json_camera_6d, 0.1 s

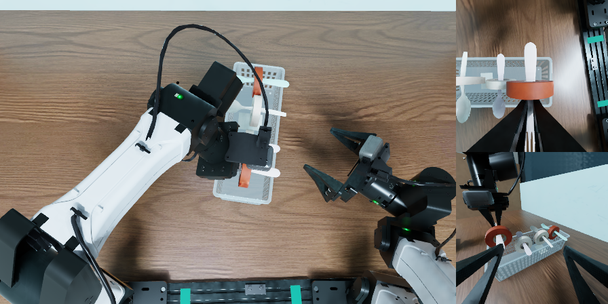R 181 -2 637, -79 -56 25, 62 -73 29, 92. L 15 26 660, 40 37 84, -15 93 -34, 9. Camera 792, 0 -34 -94
{"right": {"position": [0.181, -0.002, 0.637], "rotation": [-0.021, -0.385, -0.923, 0.617, -0.731, 0.292], "gripper": 0.092}, "left": {"position": [0.015, 0.026, 0.660], "rotation": [0.904, -0.010, -0.427, -0.150, 0.928, -0.340], "gripper": 0.009}}

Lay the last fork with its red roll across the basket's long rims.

{"right": {"position": [0.181, -0.003, 0.637], "rotation": [-0.021, -0.385, -0.923, 0.617, -0.731, 0.292], "gripper": 0.092}, "left": {"position": [0.017, 0.035, 0.674], "rotation": [0.902, -0.006, -0.431, -0.158, 0.926, -0.344], "gripper": 0.000}}
